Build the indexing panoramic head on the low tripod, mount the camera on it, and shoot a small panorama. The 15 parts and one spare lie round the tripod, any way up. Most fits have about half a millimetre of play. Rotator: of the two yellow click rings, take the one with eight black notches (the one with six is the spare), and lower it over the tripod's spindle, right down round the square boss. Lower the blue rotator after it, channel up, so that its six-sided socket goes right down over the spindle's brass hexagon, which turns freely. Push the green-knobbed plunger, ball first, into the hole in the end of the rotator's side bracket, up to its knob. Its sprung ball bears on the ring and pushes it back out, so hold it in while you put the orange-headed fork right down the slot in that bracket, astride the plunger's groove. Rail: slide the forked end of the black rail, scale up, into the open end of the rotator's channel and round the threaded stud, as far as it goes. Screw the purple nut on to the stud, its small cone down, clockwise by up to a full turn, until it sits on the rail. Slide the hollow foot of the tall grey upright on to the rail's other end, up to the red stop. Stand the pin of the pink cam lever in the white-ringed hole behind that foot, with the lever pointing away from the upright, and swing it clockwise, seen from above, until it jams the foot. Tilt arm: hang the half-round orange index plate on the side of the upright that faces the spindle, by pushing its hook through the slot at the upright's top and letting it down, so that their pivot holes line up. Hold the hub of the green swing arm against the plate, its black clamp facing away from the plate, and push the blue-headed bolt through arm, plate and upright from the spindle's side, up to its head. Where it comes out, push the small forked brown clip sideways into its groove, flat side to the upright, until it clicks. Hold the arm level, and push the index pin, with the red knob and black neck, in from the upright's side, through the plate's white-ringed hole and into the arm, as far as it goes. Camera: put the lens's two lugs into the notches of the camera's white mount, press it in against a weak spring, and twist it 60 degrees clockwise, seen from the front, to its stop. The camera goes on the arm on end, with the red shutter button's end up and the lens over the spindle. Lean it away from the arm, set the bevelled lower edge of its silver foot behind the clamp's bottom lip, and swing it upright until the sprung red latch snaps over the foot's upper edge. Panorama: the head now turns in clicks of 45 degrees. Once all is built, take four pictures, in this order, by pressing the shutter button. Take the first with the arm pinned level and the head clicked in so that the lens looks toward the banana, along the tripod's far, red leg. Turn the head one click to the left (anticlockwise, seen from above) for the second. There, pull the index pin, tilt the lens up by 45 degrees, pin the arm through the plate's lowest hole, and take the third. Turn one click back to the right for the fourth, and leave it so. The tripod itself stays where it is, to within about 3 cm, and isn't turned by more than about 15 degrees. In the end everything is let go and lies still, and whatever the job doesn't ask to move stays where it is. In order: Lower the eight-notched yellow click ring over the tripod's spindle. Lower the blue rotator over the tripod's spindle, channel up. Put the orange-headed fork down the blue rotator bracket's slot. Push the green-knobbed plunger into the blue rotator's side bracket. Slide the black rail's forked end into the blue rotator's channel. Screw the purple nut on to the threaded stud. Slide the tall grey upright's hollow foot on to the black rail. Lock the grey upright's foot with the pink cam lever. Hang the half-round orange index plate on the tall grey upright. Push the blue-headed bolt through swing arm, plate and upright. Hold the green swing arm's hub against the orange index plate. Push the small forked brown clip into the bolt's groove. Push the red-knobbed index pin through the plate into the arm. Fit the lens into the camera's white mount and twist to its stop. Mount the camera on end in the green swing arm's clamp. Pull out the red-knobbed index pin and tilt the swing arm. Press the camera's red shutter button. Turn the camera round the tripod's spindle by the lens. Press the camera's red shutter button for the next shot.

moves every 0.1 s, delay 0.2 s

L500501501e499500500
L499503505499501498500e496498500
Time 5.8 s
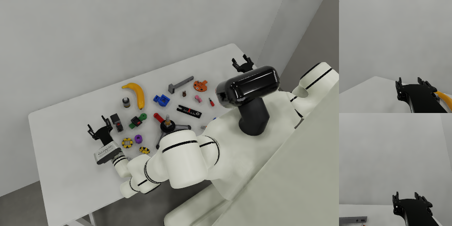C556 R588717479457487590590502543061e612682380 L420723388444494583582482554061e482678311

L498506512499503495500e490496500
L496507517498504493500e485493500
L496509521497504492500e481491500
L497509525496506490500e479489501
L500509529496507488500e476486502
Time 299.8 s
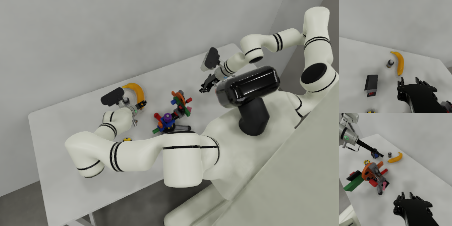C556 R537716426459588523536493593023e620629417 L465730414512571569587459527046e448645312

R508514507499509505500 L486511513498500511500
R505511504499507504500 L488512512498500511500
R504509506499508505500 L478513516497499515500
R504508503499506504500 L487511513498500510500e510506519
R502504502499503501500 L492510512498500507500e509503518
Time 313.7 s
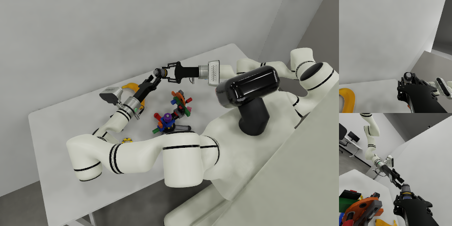C556 R493685423400501499499439579035e620660406 L487682415552499586570443457045e447644309

L497502493
L499502496
L500502498e501502495
Le501502495
L500502499
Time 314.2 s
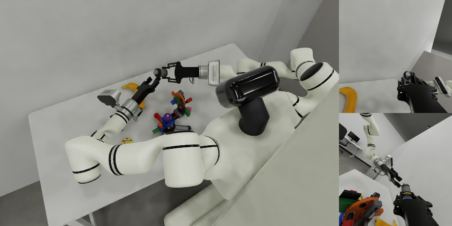C556 R493685423400501499499439579035e620660406 L485682413552499586570443457045e447643308

L500502499
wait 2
R503503501497500498490 L498505497496499502500
R507506501495501495490 L496508494493498503500
R513512503493503491490 L489513489488497505500
R518516504490503489490 L486517485484495506500
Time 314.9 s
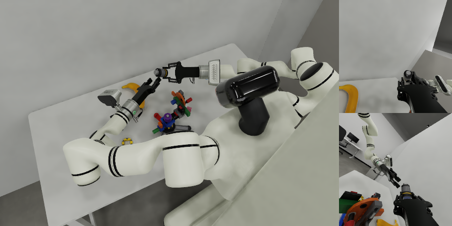C556 R494685423400503499498441581035e621658407 L485684412551503586571442460045e446642306

R521519506489504487490 L484518484483494508500
R521518507490505486490 L484519483483493508500
R521516505490506487490 L483519483483492508500
R521517506490507487490 L483518483484492508500
R522517505490507487490 L483517483485492508500
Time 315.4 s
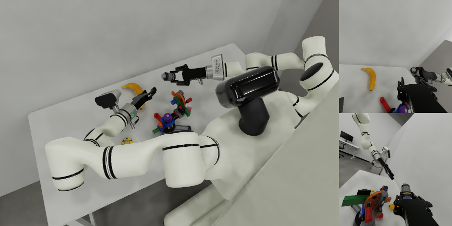C556 R503693424403524504494460591035e628649409 L480693405541534585580442484045e443628299

R522517505491508487490 L484518483484492509500
R521517505491509488490 L485519483484491509500
R521517505490509488490 L486518483485490508500
R521517505491510488490 L486521480485490508500
R521516505492510488490 L487522480486490508500
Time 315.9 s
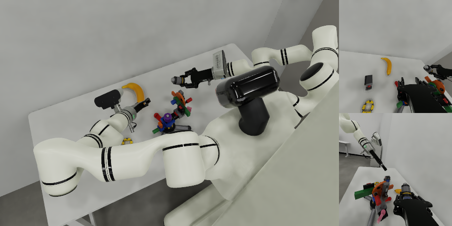C556 R514702426412546511501480598035e633640410 L472702397521561576588455513045e443620294

R522517504491511489490 L484522486485491508500
R522517505492512489490 L481521491485492508500
R519515504493511490490 L476516502486495507500
R519516503494510491490 L472516508485498505500
R513511502496508493490 L477508512490499503500
